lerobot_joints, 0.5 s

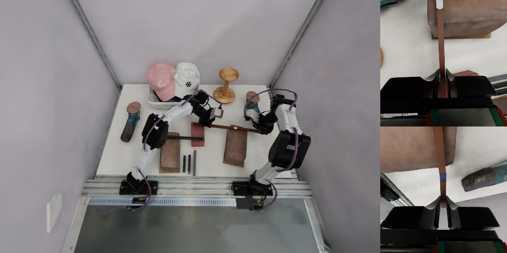R joints -16 95 78 -72 -15 -88, 291 -374 123, 9 24 -97, 96 -29 1, 14. L joints -39 134 116 -48 40 54, 355 -93 87, -15 -71 -69, -98 21 1, 14. Camera -178 15 964, 51 2 -86, 1 -100 -1
{"right_j1.pos": -15.7, "right_j2.pos": 94.8, "right_j3.pos": 77.9, "right_j4.pos": -72.2, "right_j5.pos": -15.0, "right_j6.pos": -88.2, "right_grip.pos": 16, "left_j1.pos": -39.4, "left_j2.pos": 133.5, "left_j3.pos": 115.9, "left_j4.pos": -48.2, "left_j5.pos": 40.1, "left_j6.pos": 53.7, "left_grip.pos": 16}

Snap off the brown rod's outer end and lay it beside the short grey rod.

{"right_j1.pos": -14.4, "right_j2.pos": 105.4, "right_j3.pos": 89.4, "right_j4.pos": -82.6, "right_j5.pos": -13.1, "right_j6.pos": -114.4, "right_grip.pos": 0, "left_j1.pos": -39.4, "left_j2.pos": 133.3, "left_j3.pos": 114.7, "left_j4.pos": -47.8, "left_j5.pos": 39.4, "left_j6.pos": 53.6, "left_grip.pos": 0}
